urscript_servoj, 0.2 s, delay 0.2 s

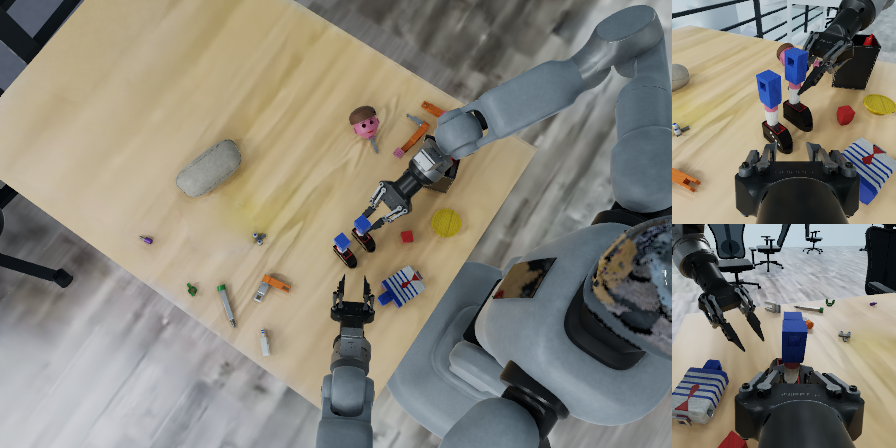R joints -19 31 -57 111 46 -7 -17, 374 -5 94, 24 83 -50, 96 -27 0, 22. L joints 19 -10 71 -123 -50 1 0, 328 97 71, 41 -70 -58, -86 -50 -1, 43. Camera 251 250 1356, 14 -18 -97, -82 -57 -1
servoj([-0.3275, 0.5329, -0.9878, 1.9306, 0.8066, -0.1254, -0.3015]) # right
rq_move(200) # right
servoj([0.3312, -0.1829, 1.2316, -2.1480, -0.8760, 0.0245, -0.0037]) # left
rq_move(147) # left

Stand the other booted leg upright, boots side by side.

servoj([-0.3335, 0.5606, -0.9976, 1.8977, 0.7915, -0.1143, -0.3096]) # right
rq_move(255) # right
servoj([0.3323, -0.1818, 1.2334, -2.1483, -0.8729, 0.0255, -0.0013]) # left
rq_move(148) # left
